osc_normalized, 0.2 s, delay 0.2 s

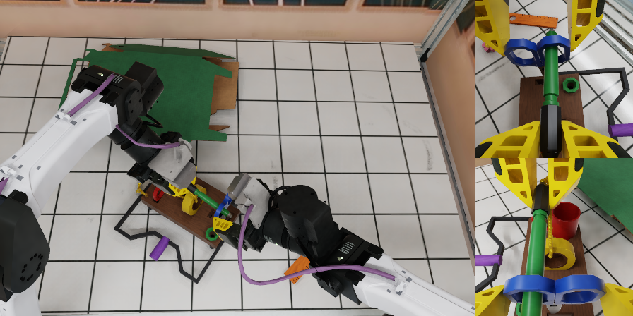R 244 -30 160, 50 74 -46, 84 -54 4, 60. L 282 49 175, -36 -61 -71, -81 58 -9, 14. Camera 1 -4 859, 44 -5 -90, -3 -100 5

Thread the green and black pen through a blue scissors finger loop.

[0.031, 0.037, -0.024, -0.001, -0.006, 0.000, -0.03, 0.001, 0.003, -0.037, -0.017, 0.012, 0.000, 1.00]
